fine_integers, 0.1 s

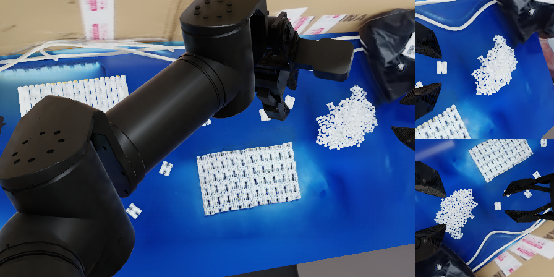R 266 -285 141, 18 29 -94, 86 -51 0, 43. L 332 -141 38, -22 -49 -84, -91 42 0, 39. Camera 184 179 851, 11 -20 -97, -14 -97 19
26620,-28516,14114,-25546,-14485,-4584,4346,33218,-14130,3835,14229,-22189,4122,3877

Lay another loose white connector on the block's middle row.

26643,-28504,14126,-25554,-14491,-4603,4496,33327,-14781,3480,14087,-22201,4191,4018
